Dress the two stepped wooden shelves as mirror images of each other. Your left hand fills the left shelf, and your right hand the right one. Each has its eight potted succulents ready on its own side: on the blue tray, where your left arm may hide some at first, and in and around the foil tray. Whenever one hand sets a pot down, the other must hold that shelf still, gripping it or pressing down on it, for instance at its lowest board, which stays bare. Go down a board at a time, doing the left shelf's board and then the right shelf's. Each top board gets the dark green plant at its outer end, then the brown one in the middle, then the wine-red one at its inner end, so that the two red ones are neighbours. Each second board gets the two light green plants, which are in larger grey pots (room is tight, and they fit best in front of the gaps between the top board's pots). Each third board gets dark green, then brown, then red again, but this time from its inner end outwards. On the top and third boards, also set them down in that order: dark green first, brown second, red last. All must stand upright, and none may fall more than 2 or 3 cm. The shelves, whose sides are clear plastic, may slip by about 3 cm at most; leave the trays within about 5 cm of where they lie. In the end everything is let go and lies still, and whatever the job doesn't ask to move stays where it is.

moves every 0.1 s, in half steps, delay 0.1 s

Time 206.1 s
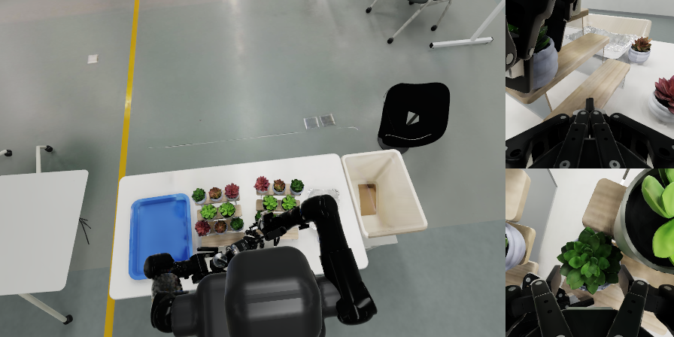C566 R507806324487594531407500462070e547692306 L513819311577542548448499585000e419755267

R532434467500498500500 L496504501
R549432456 L496504501
R572444452500496500514e536426493 L496504501
R588456449500496500514e540432492 L496502501
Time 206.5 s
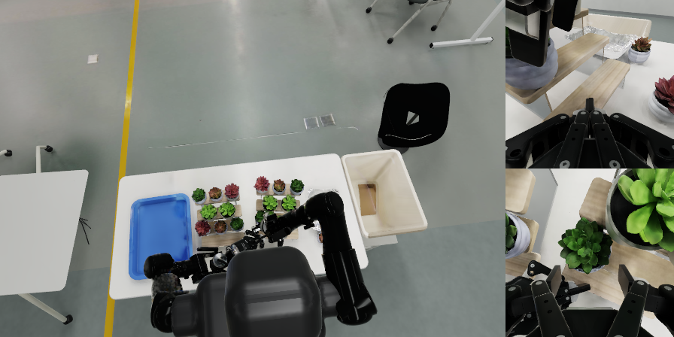C566 R511798319487594531408500462074e550686306 L513819311577542548448499585000e419755267

R596468452500494500509 L496504501
R605484457 L496504501
R611496463 L496504501
R617506468498500501500 L496504501
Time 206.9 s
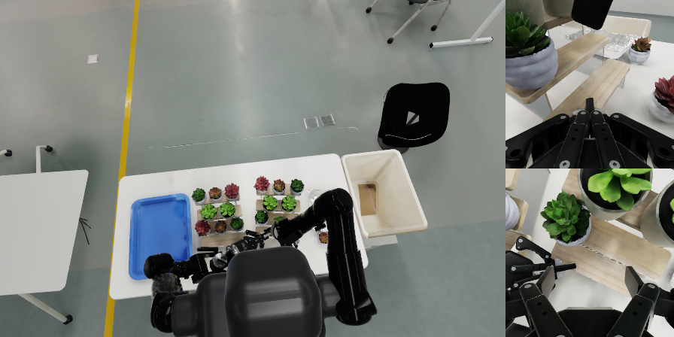C566 R523796314487594530409501459083e555680305 L513819311577542548448499585000e419755267

R594506475 L496504501
R595512476 L496502501
R600520475 L496502501
R610526477500504500500 L496504501
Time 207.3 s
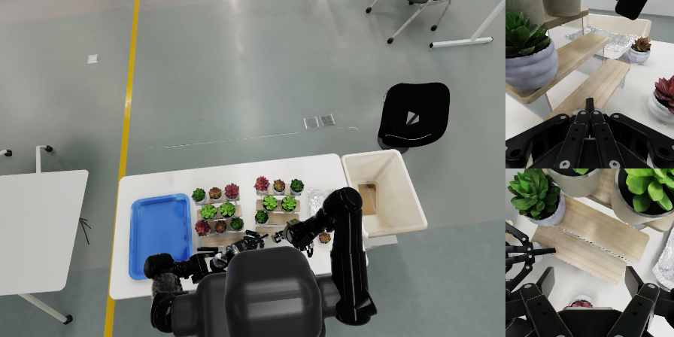C566 R534797312487594530409500459083e561680305 L513819311577542548448499585000e419755267

R589522481 L496504501
R594526480501504502500 L496504501
R597530480503506503500 L496504501
R607536480504506502500 L496504501
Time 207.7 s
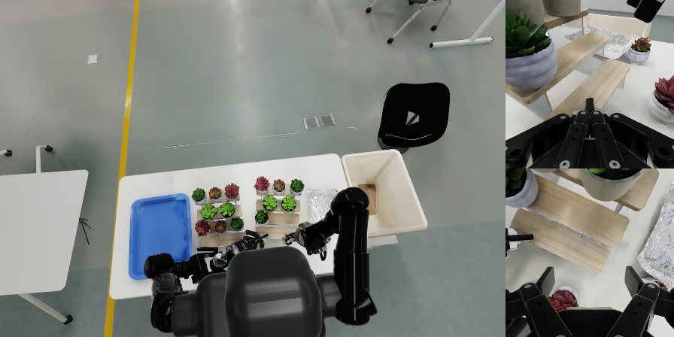C566 R545800310487594531408500460083e567682306 L513819311577542548448499585000e419755267

R588530483504506502500e579536493 L496504501
R592532482505508503500e590544489 L496502501
R597534480508510503500 L496502501
R608540479511512504500 L496504501
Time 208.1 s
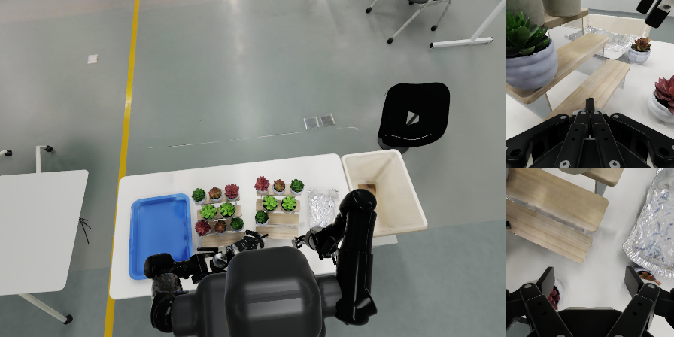C566 R554804308487594532408500462083e574686305 L513819311577542548448499585000e419755267

R589532481510510502500e596548473 L496504501
R594536477511512504500e598556466 L496504501
R595538476514512504500 L496504501
R598542476517514504500 L496504501
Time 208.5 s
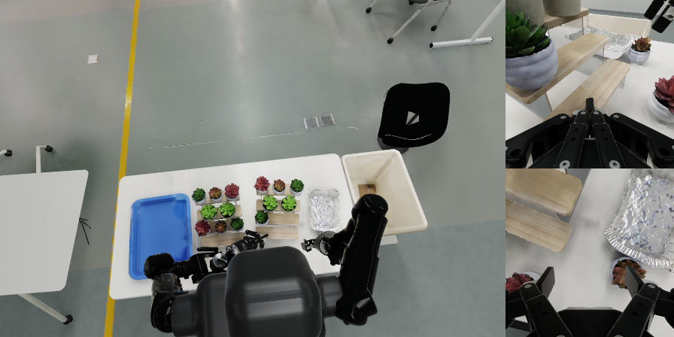C566 R564808306486592536406500465083e584692303 L513819311577542548448499585000e419755267

R588536477514514504500e613556435 L496504501
R578536480514514504500e606554430 L496502501
R569534485514514504500 L496502501
R562532489515512503500 L496504501
